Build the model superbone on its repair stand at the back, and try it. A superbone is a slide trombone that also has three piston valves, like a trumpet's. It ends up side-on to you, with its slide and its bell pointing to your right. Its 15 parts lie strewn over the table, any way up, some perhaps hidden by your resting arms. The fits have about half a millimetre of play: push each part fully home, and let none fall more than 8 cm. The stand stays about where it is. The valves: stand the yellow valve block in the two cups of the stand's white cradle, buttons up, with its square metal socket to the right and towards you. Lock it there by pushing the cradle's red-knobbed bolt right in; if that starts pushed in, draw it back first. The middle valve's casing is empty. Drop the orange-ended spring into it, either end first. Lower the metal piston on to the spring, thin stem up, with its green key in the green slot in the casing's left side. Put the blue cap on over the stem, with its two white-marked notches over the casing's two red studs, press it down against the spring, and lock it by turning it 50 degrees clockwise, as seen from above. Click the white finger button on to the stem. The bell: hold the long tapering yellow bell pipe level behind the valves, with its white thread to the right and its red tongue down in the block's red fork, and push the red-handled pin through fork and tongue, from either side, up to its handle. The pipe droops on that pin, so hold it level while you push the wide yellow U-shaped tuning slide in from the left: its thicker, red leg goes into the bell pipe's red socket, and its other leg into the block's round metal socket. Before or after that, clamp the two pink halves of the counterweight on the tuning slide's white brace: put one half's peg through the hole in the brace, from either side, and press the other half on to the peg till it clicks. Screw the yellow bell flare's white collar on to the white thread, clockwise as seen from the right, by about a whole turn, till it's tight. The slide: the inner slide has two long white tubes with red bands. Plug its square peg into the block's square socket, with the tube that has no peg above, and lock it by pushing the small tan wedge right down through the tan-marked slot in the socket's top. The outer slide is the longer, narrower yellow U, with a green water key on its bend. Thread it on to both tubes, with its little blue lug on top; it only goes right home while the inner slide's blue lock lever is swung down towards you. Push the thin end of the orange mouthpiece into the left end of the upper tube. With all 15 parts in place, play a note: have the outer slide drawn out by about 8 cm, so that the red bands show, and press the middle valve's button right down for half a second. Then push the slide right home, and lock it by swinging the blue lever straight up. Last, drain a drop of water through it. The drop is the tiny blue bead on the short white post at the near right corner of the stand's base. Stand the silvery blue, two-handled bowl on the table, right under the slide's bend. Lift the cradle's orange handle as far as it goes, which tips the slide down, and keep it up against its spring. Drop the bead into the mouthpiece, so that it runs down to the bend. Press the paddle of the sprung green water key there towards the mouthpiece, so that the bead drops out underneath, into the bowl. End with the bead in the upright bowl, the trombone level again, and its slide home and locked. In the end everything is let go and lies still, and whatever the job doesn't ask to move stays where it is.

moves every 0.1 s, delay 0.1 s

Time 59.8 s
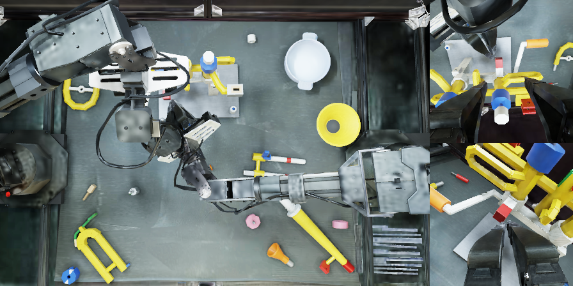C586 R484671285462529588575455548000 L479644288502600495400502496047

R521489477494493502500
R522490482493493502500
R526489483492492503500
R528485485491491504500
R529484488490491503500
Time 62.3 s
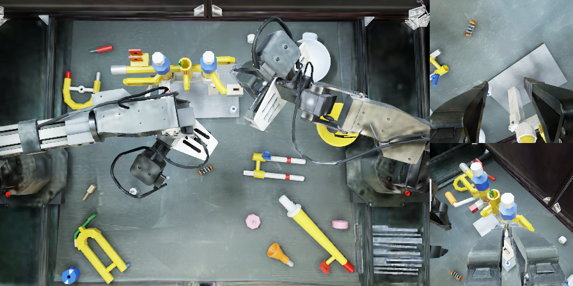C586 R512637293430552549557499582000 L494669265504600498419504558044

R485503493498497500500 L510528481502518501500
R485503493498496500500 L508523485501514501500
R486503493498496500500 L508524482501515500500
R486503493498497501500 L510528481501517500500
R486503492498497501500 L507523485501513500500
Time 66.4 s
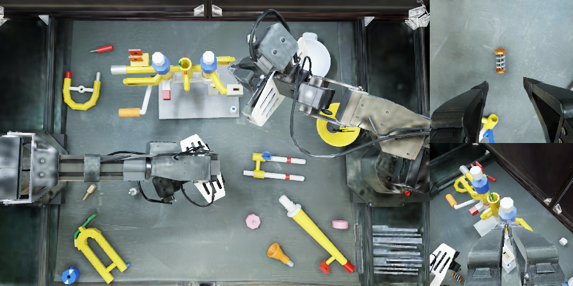C586 R511636295430552549556499583000 L504700247504600500457502590044

R487505490498496500500
R487505490498497500500
R487505491499497500500
R487504491499497500500
R487505490498497500500
R487505490498497500500
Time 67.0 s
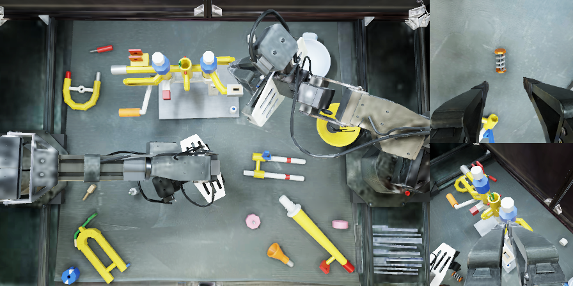C586 R511636294429552548556500583000 L504700247504600500457502590044

R487505490499497500500 L502509499
R487504491499497500500 L503518498500502499500
R487505490499497500500 L501518498
R487505490498497501500 L500519498
R487505490498497501500 L499520498
R487505490498497500500 L499519498
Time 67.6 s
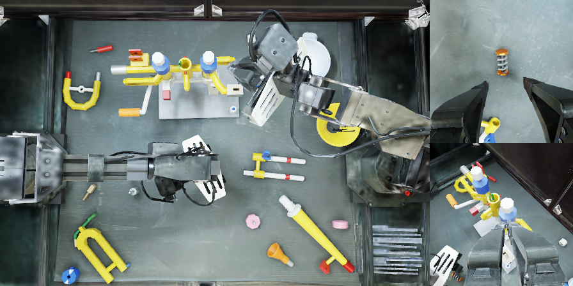C586 R511636294429552548556499583000 L505704247506600500459503591044

R488506490498497500500 L499517498
R488506490498497500500 L498515498
R488506491498497500500 L498514498
R488505491499497500500 L498514498
R488506491 L498514498
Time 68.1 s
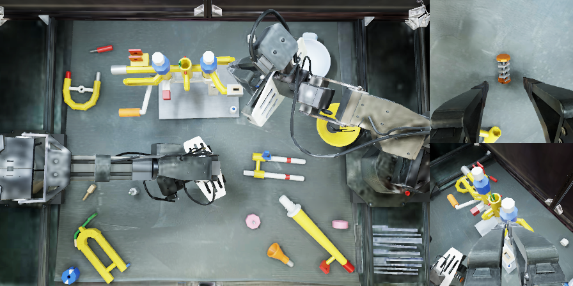C586 R511636294429552548556500583000 L505710247506600500459503591044

R488506490499497500500 L498513498
R487506490498497500500 L498511498
R487506489498497500500 L497509498
R488505490498497500500 L498507499
R487506490498497500500 L497506498
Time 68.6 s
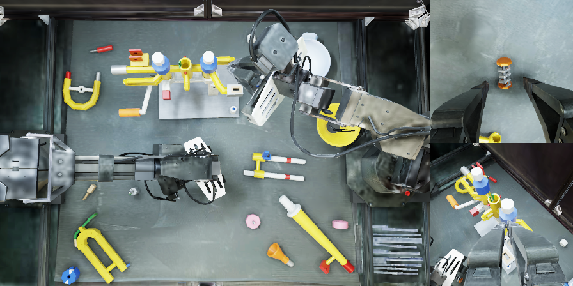C586 R511636294429551548556500583000 L505712247506600500459503591044

R488506490498497500500 L498505498
R488506490499497499500 L498504498500501501460
R488506490499497499500 L498504499500501501460
R487506490498497500500 L498504498500501501471
R487505490498497500500 L498504498500501501486
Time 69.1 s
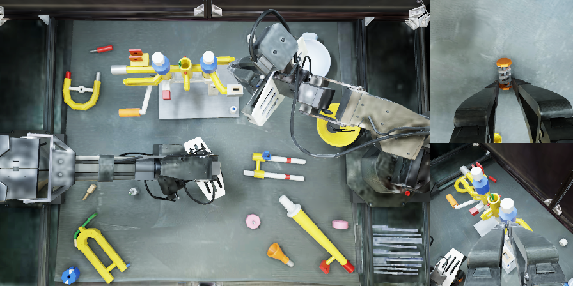C586 R511636295429552548556499583000 L505712247506600500459503591015

R487505489498497500500 L497504499500500502486
R487505490499497500500 L497504498500500502486
R487505490499497500500 L498504498
R487505490498497500500 L498504498
R487506489498497500500 L498505499
R487505490498497500500 L498504498
R487505490498497500500 L498504498
R487505490498497500500 L498504498
R487505490499497500500 L499504498
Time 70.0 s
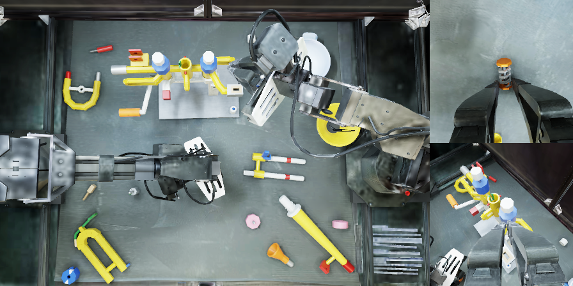C586 R511636294429552548556500583000 L505712247505600500459503591015

R487505490499497500500 L499504498
R487505490499497500500 L498505499
R487506489498497500500 L499504498
R487506490498497500500 L499504498
R487506489498497500500 L499504498
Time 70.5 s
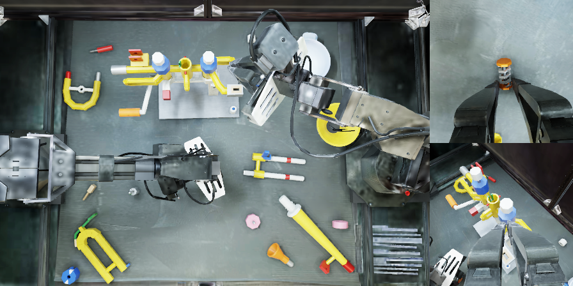C586 R511636295430552549556499583000 L505712247505600500459502591015

R487505489498497500500 L499504498
R487505489498497500500 L499504498
R487505489498497500500 L499504499
R487505489498497500500 L499504498
R487505489498497500500 L499504498
R489504491499497500500 L499504498
R489503490499497501500 L499504499
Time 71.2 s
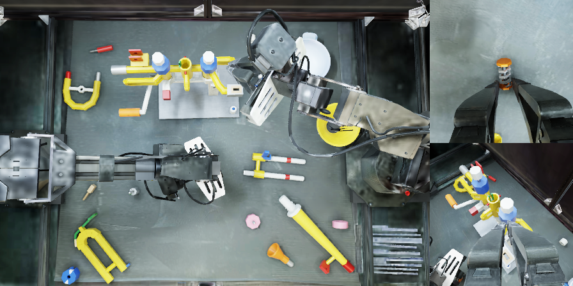C586 R511637295430552548556500583000 L505712247505600500459502591015

R489503490499497501500 L499504499
R490503490499497500500 L499504499
R490504490499497500500 L499504499
R490503490499497500500 L499504499
R490503490499497500500 L499504499
R490504490499497500500 L499504499
R491503491499497500500 L499494498
R491503491499497500500 L499483499
R491503491499497500500 L500473502502499498490
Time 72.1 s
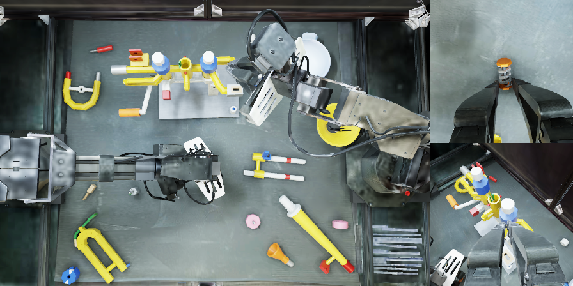C586 R511637295429552548556500583000 L504712247503600500460502591015

R490503491499497500500 L502465505504497495490
R491503491 L503460511508495492490
R491503491500497500500 L501460515511493491490
R491503491500497500500 L497460519514491490490
R490503491500497500500 L496460521516490489490
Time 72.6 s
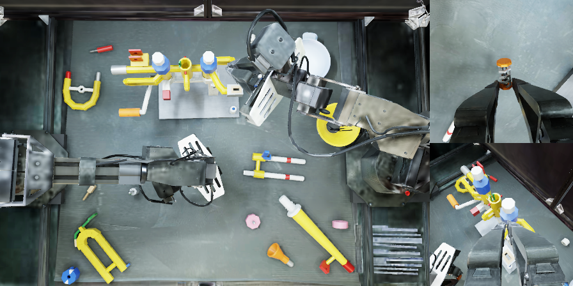C586 R511637295429552548556500583000 L504698252511599513451494587015

R491502491 L496460523517491489490
R491503491499497500500 L497461523517491489490
R490503490499497500500 L496462524517491489490
R491503491 L495462524517490489490
R491503491 L495463524517491489490
